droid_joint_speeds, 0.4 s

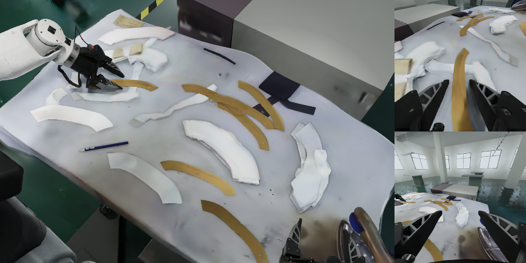R joints -97 -74 150 -117 1 39 81, 359 -409 234, 90 36 -25, 37 -93 -2, 82. L joints 45 -35 -36 -58 -33 9 -55, 529 301 10, 39 -60 -69, -84 -54 0, 45. Camera 43 -345 945, 43 31 -85, 58 -82 0

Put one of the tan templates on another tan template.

[0.00, 0.00, 0.00, 0.00, 0.00, 0.00, 0.00, 0.00, 0.00, -0.01, 0.00, 0.01, 0.00, -0.01, 0.00, 0.45]
